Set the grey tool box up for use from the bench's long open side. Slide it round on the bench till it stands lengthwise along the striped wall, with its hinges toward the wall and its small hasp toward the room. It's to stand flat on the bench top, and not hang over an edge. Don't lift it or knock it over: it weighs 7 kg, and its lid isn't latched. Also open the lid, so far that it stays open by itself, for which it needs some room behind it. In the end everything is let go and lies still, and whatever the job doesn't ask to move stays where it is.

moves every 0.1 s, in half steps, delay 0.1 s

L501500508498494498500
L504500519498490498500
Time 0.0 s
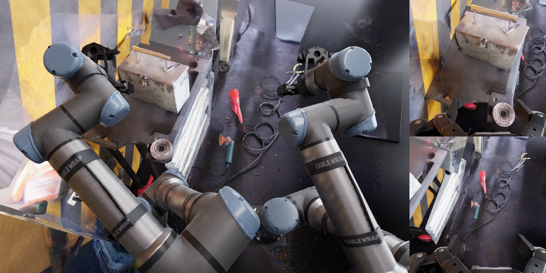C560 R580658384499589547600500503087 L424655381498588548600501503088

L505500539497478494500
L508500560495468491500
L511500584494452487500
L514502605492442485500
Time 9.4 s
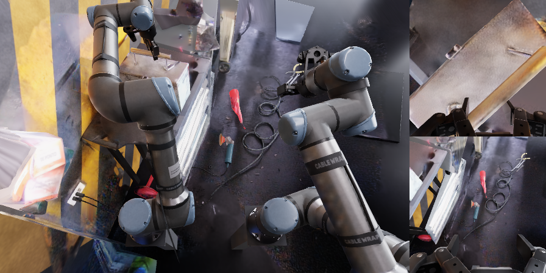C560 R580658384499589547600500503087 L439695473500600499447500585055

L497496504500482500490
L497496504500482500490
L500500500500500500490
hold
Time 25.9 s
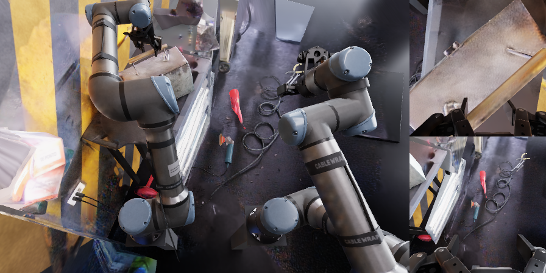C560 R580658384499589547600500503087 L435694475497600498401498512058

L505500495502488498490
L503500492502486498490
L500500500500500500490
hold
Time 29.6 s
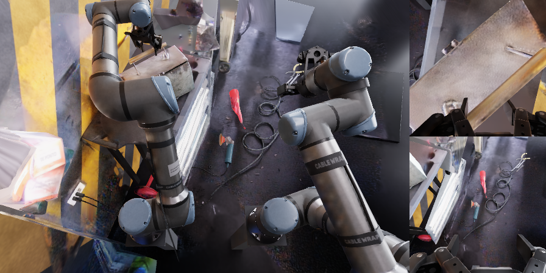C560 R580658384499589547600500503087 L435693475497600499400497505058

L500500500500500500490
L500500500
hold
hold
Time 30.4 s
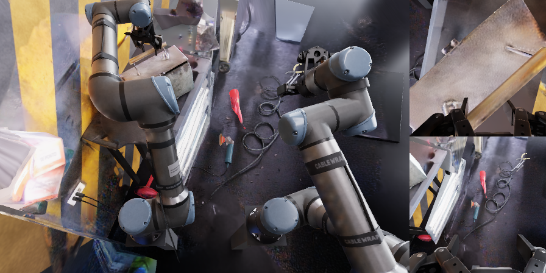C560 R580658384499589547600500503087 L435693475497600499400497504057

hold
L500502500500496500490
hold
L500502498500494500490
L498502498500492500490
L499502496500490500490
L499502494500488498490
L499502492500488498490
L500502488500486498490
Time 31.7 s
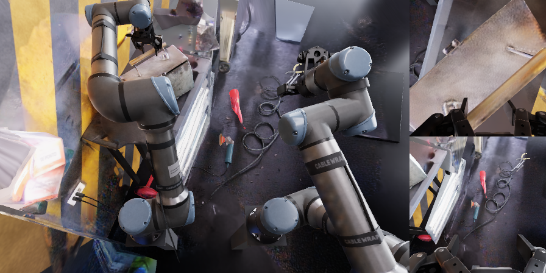C560 R580658384499589547600500503087 L436693474498600499400498497059

L498498482500482498490
L501498480500482498490
L501496480500482498490
L501496480501482496490
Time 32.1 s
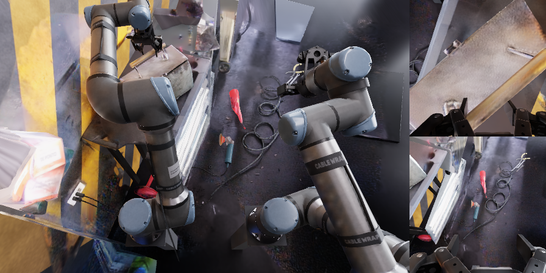C560 R580658384499589547600500503087 L436694472498600499400498490059

L501496480501482496490
L500496484502486498490
L500496486502484498490
L499494490502484498490
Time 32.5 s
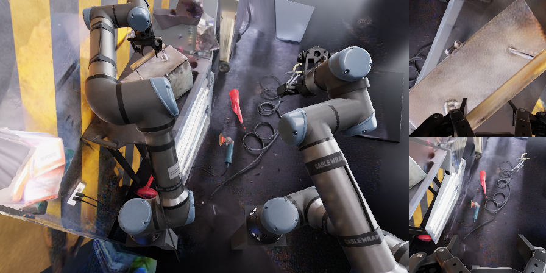C560 R580658384499589547600500503087 L436694470500600499401499484060

L499494490500484498490
L499494492500482500490
L499494494500482500490
L499494494500482500490
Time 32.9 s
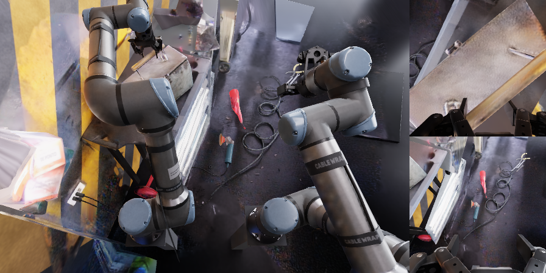C560 R580658384499589547600500503087 L436694469500600499402500478060

L499496494502480500490
L499496494502480500490
L499496494502480500490
L499496494502480500490
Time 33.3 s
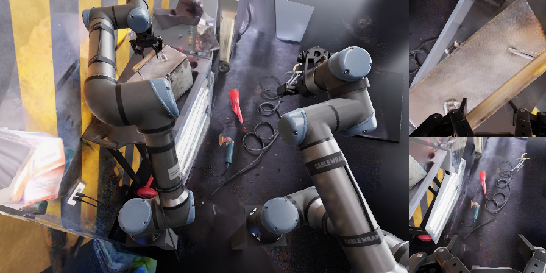C560 R580658384499589547600500503087 L436694468500600499404500472061

L499496496500482500490
L499496496500482500490
L499496496500482500490
L500500500500500500490
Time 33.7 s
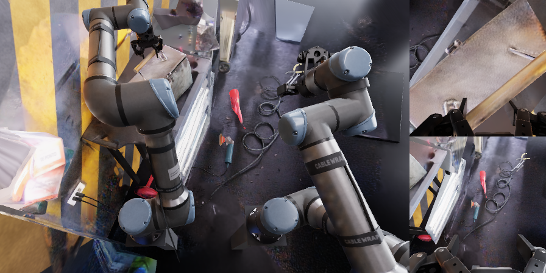C560 R580658384499589547600500503087 L437694468500600500406500466061

hold
L495500509
L493500509
L495500509
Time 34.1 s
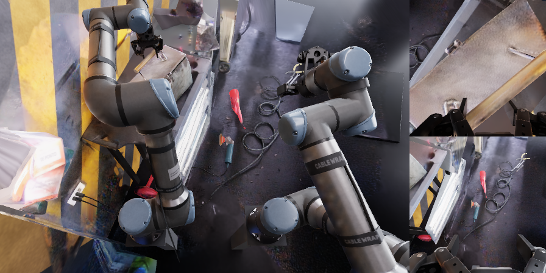C560 R580658384499589547600500503087 L437693468500600499406500465061

L495502507
L495502507
L497502506
L497502506
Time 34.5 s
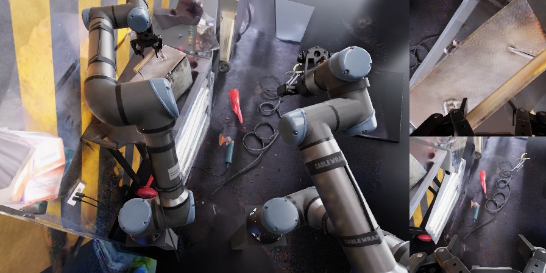C560 R580658384499589547600500503087 L436693468500600499406500466060

L499502504
L499502504
L499502504
L499502504500496500490
L499502504
L500502502500494500490
L500502502502492500490
L500502502502490500490
L500502500502490500490
L500502500502488500490
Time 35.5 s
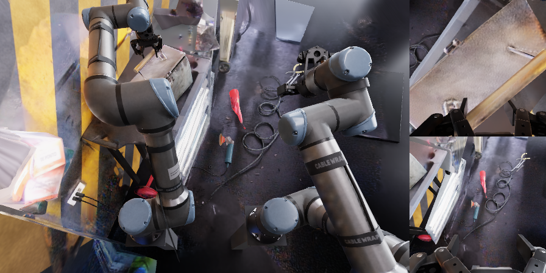C560 R580658384499589547600500503087 L436693469500600499407500464060

L500500500500500500490
hold
L495502509
L489502519
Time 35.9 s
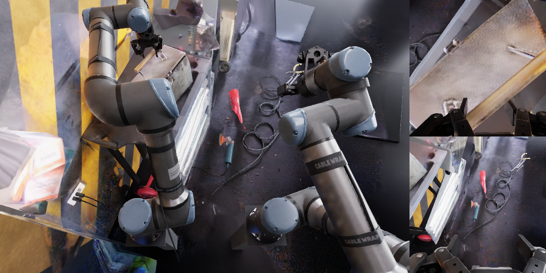C560 R580658384499589547600500503087 L436693468500600499407500463060

L490504517
L492504517
L494504513
L494504513
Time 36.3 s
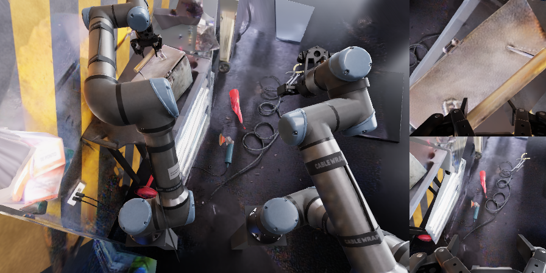C560 R580658384499589547600500503087 L436693469500600499407499464059

L494504513
L496504512
L496504512
L496504512502496500490
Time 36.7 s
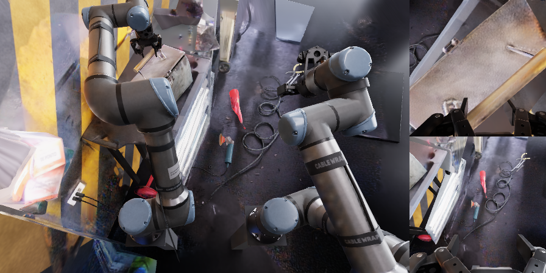C560 R580658384499589547600500503087 L435693469500600499407499464058

L499504510
L501504508502494500490
L501504506502492500490
L500500500500500500490
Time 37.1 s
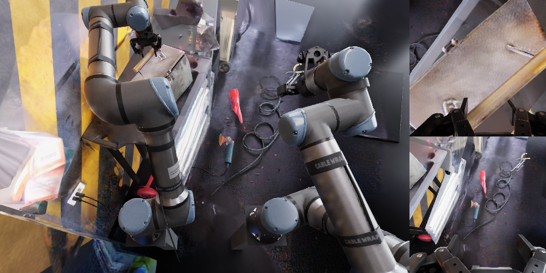C560 R580658384499589547600500503087 L435693470499600499407499463059

hold
L500500498
L495500507
L493500507
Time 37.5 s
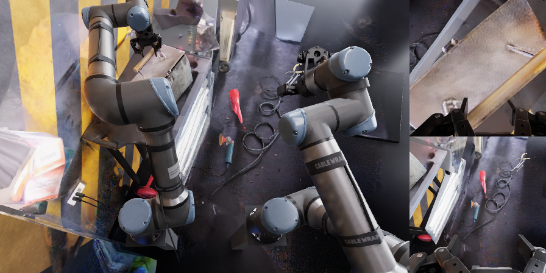C560 R580658384499589547600500503087 L435693470500600499407499463058

L493502507
L493502507
L495502505
L497502506
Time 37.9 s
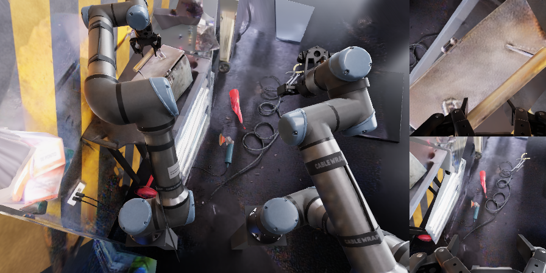C560 R580658384499589547600500503087 L435693470499600498407499464058

L497502504
L497502504
L499502504502498500490
L499502504502496500490
L499502504502494500490
L500502502502492500490
L500500500500500500490
hold
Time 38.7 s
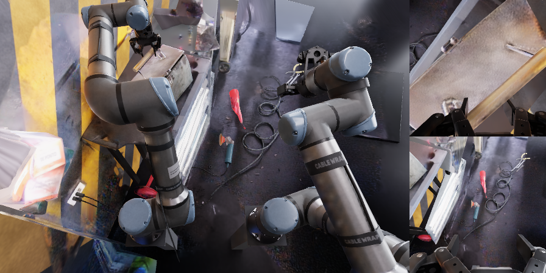C560 R580658384499589547600500503087 L435693470499600499407499463058

L500500498
L493500507
L493500507
L493502507
